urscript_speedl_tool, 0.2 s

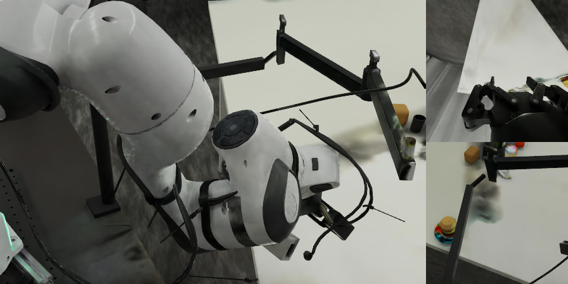R 198 707 831, 49 79 37, -61 1 79, 88. Camera 1614, 0 55 84, 100 0 0

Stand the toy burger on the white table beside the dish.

speedl(in_tool([-0.035, 0.114, 0.085, -0.31, -0.23, -0.24]), a=5)
rq_move(2)
